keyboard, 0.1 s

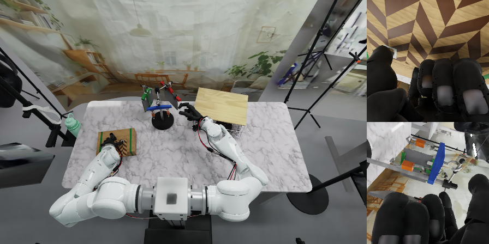R -29 971 670, -93 -36 3, 10 -34 -93, 40, tips -6 -120 195, 15 -159 195, 11 -119 113, 15 -111 103, 21 -115 96. L -450 1206 580, 43 81 39, -82 17 54, 48, tips -39 127 203, -30 177 203, -11 118 119, -7 115 105, 2 117 92. Camera 1289, -1 85 52, 100 1 0

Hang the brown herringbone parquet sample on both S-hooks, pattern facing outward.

R> x1 L> r2 s3 z2
